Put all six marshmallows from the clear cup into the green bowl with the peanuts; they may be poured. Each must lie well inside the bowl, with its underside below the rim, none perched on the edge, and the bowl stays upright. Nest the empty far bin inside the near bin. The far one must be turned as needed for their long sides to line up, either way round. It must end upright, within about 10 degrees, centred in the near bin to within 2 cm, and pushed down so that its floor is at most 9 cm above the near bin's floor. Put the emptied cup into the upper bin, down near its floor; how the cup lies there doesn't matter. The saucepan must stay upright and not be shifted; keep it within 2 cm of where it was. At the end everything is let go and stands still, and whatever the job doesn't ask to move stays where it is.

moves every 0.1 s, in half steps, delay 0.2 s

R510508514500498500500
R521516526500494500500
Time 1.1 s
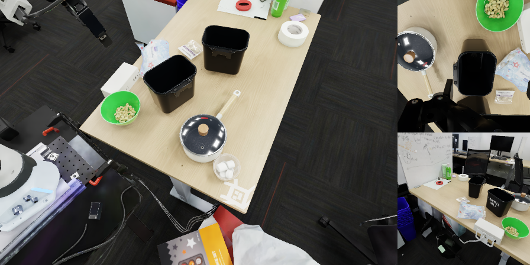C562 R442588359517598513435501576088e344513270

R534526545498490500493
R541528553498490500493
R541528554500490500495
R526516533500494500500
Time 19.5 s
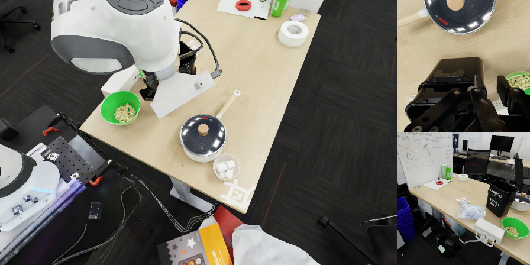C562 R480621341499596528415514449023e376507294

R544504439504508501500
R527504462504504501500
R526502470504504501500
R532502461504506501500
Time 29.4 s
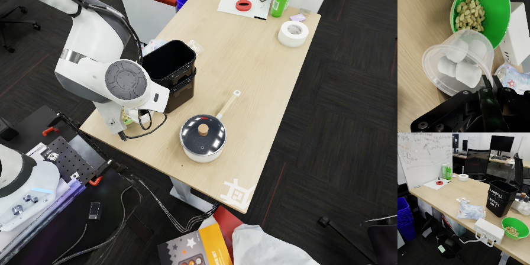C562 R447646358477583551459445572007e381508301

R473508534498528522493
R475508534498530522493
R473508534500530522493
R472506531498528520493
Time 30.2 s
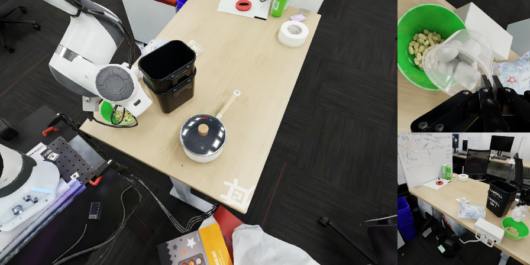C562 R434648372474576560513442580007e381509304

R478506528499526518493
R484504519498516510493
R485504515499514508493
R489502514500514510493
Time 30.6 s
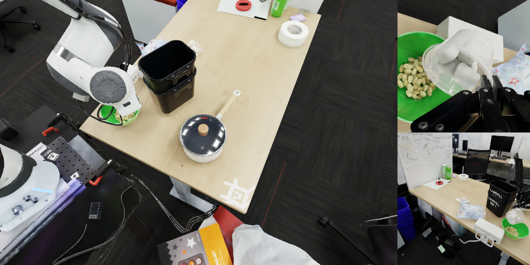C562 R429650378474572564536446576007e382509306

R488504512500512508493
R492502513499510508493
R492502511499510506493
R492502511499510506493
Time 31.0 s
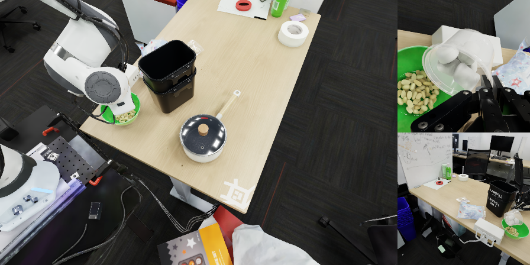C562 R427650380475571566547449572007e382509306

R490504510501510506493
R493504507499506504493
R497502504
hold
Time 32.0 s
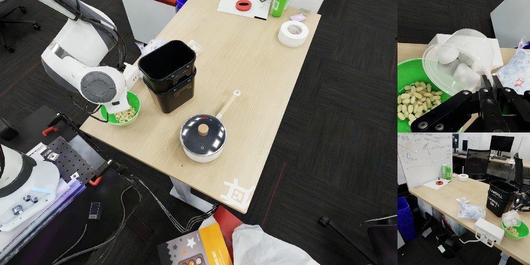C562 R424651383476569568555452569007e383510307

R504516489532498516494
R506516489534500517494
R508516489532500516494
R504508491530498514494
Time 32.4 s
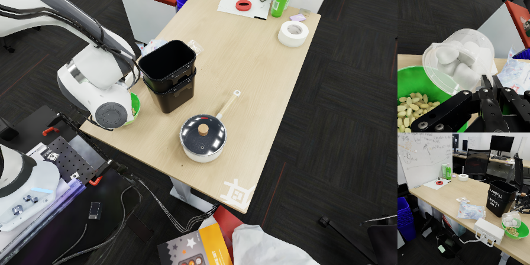C562 R425653381470553579560446559007e393513308

R506506489530498514494
R509506483528500513494
R509504483526500513494
R509502485524498511494
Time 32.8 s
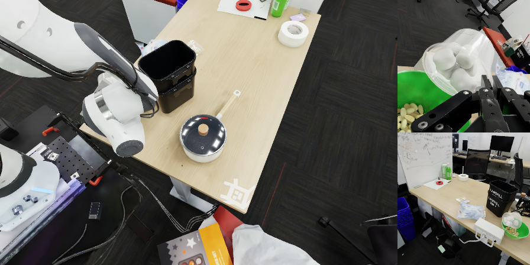C562 R426654379466531589567442546007e410521307

R509502485524498511494
R507502483526500513494
R508502481526500513494
R510496481526500513494
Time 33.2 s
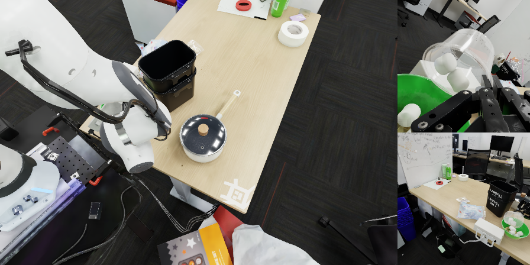C562 R427655377464511592572441536007e423531304

R509488483524498511494
R507480485524498511494
R507478483524500513494
R507480487522500510494
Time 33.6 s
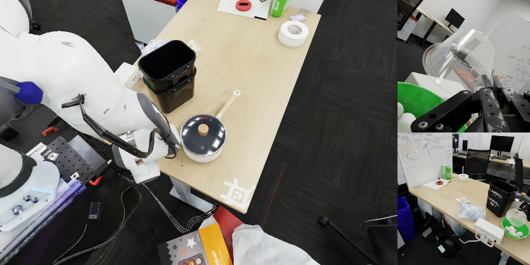C562 R429653373463491593578442525007e433542300

R504486489517500507494
R501492494507498503494
R500496498
hold
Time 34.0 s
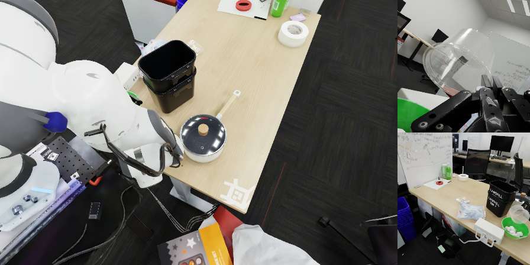C562 R430649371465476590582445517007e437549297

hold
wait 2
R498492498494502497494
R500484498489502496494
R502466500475504493494
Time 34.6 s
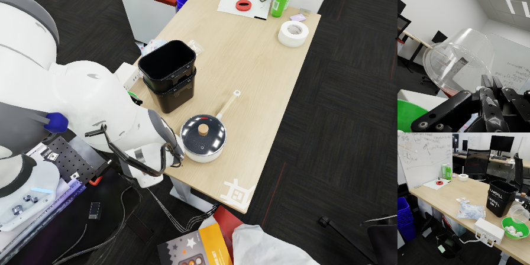C562 R430649371464476590582445518007e436547297

R501456504467506492494
R499448506461506489494
R499450504461506489494
R502454502463508489494
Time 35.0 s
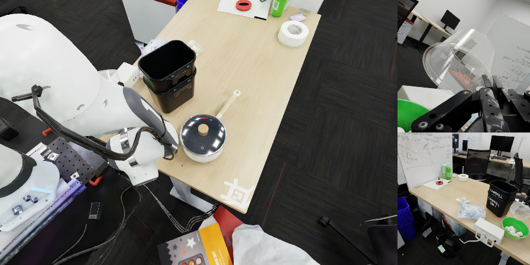C562 R431642371466495594579444526007e423531298

R500454502465508491494
R500454502463508491494
R502452502463506489494
R499452504463506489494
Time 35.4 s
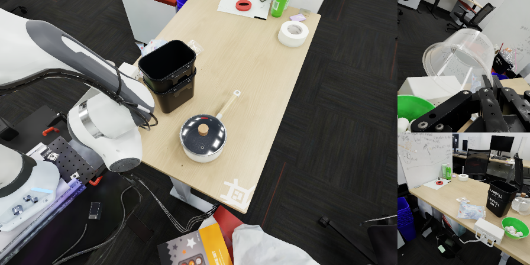C562 R431632371471524593576447537007e393512298

R498456500463506491494
R504458501463506491494
R507458503463506491494
R513464507463506491494
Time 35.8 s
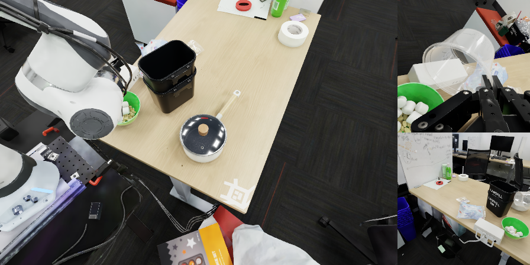C562 R432622371478550584574453548007e363507296

R519468510463504491494
R528472511463504491494
R534474513463506491494
R542478516463506491494
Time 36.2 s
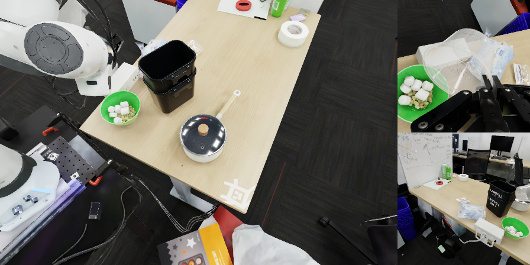C562 R436614373486573567573461557007e346509295

R545482519463506491494
R555488523463506491494
R561492524463506491494
R566496527465506491494
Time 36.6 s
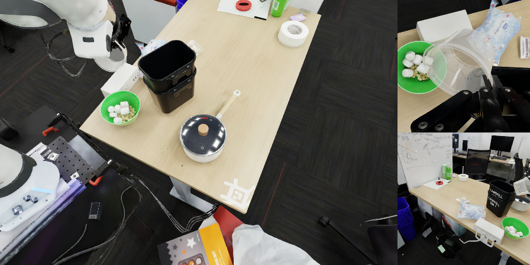C562 R444609376495589546573472563007e347509299

R568498529465504491494
R547502519476502496494
R547500521478504496494
R552500518475504493494
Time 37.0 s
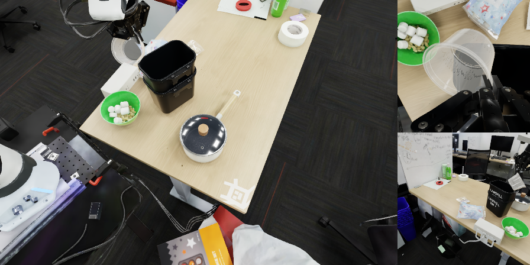C562 R457608382503597523573483566006e359508306

R548500527477504494494
R543502520480504496494
R539500511483502495494
R531500518484502497494
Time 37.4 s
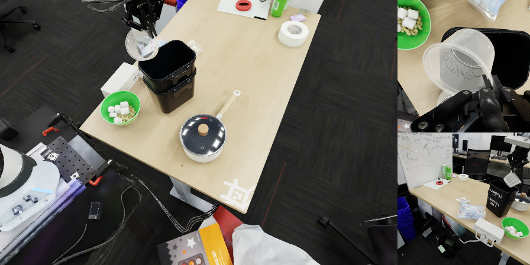C562 R467608386508599507575490566006e373508308

R526502511488502498494
R523502508490502498494
R513500507492502499494
R509500508492500499494
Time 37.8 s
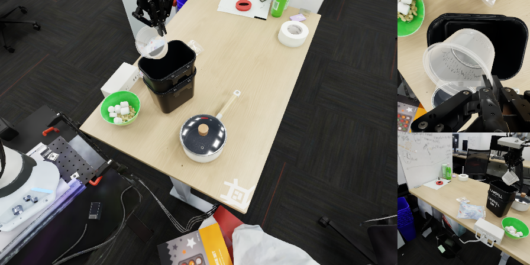C562 R473608388511599496575494565006e385510308

R513500507494500499494
R513502507494502499494
R515502507494502501494
R513502507494500501494
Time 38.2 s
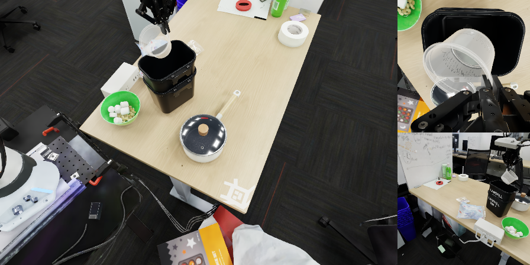C562 R475608389512599491576496565006e390511308

R507502503
hold
hold
hold
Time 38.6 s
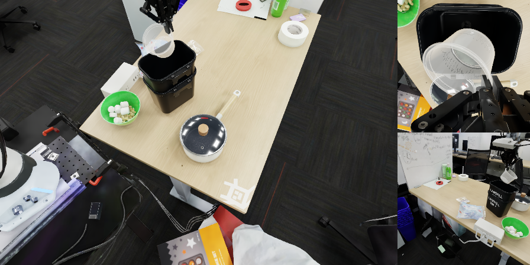C562 R478608390512599488576498565006e394513309

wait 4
R498518502
R497536504
R499560506
R503570505
R504558503
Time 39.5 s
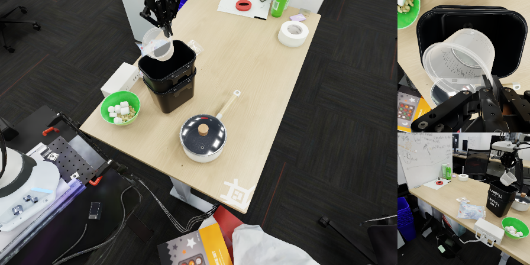C562 R477613390512599488576499565006e395514309

R504556503
R502560502
R501566504
R504566503
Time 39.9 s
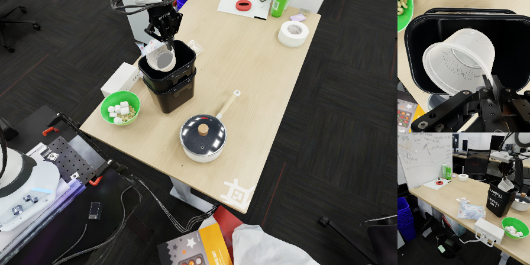C562 R477626390512599488576499565006e401516310

R504562501
R502562502
R501536504
R504524503
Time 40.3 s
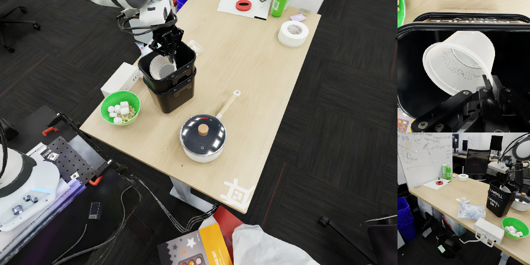C562 R477640390512599488576499565006e407520312

R504524503
R502534502
R502532502
R502518500
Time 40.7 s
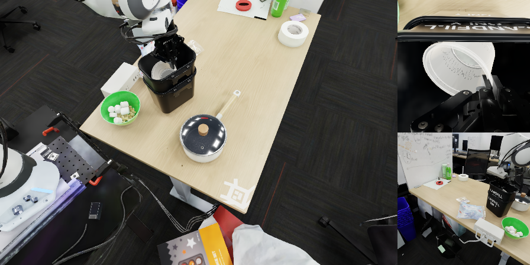C562 R477646390512599488576499565006e410522313

R502510502
R502510502
R502514502
R502516502
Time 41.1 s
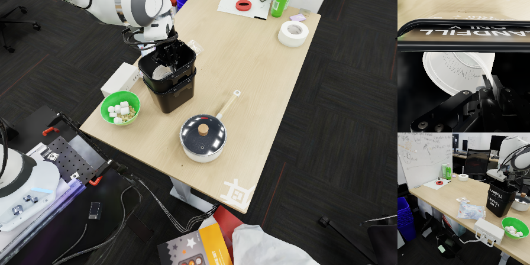C562 R477650390512599488576499565006e412524314

R501516504
R502512502
R502506502
hold
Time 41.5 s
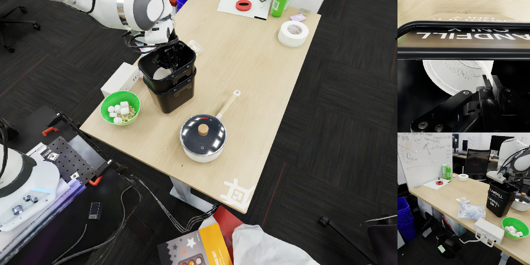C562 R477653390512599488576499565006e413525314

hold
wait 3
R500502502500500500520
R500502500500500500520
R500500500500500500519
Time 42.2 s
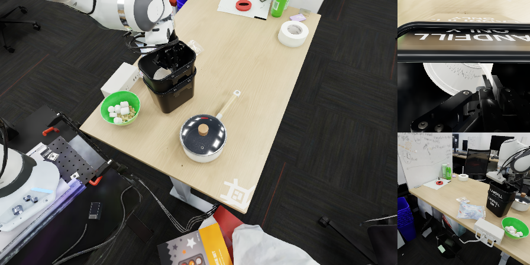C562 R477653391512599488576499565007e413525315

R502500500500500500510
hold
hold
hold
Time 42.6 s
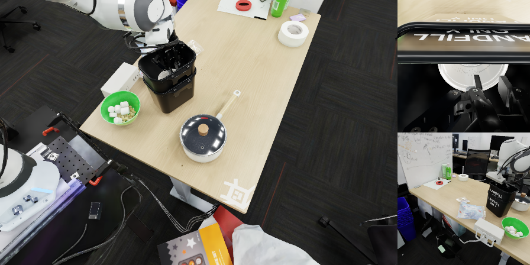C562 R477654391512599488576498565026e413525315

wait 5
R500482500
R500466500
R496428499
R492404499
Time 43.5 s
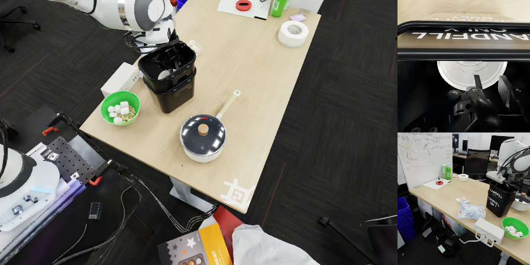C562 R478652391512599488576498565026e412524314

R494390497500500500521
R494394497500500500521
R496400497500502502540
R496400497500502502538
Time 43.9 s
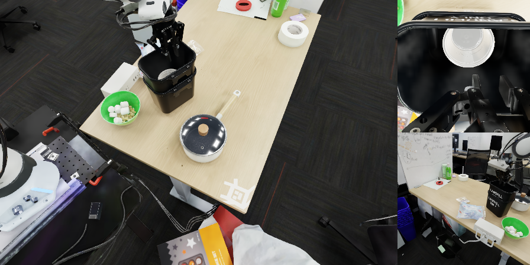C562 R477632391513598488576498565033e403518312

R496426497500500502540
R494454497500500502532
R496488497502500502523
R498496500502500500514
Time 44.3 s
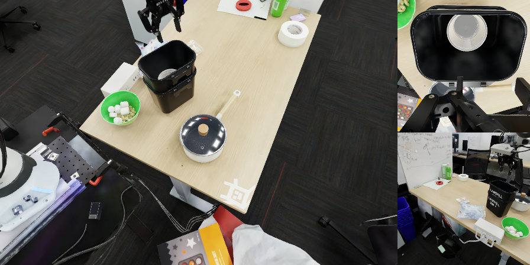C562 R477614391513598488576498565069e395514311

R496500499500500500505
R496500499
hold
hold
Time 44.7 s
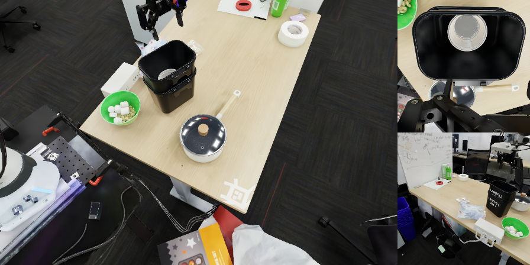C562 R477613391512599488576498565088e394514311

hold
hold
hold
hold
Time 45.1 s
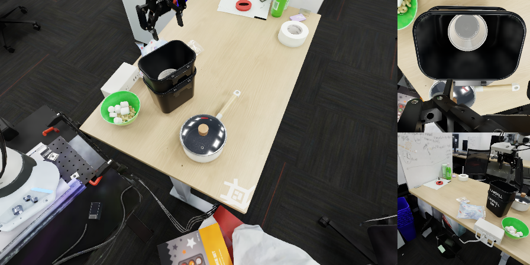C562 R477613391512598488576498565088e394514311

hold
hold
hold
hold
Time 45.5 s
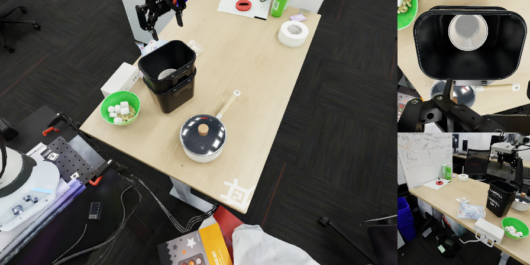C562 R477613391512598488576498565088e394513311

hold
hold
hold
hold
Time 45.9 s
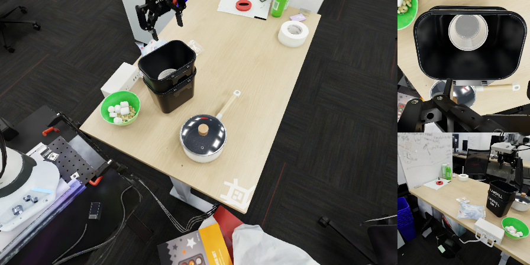C562 R477613391512598488576498565088e394513311

done
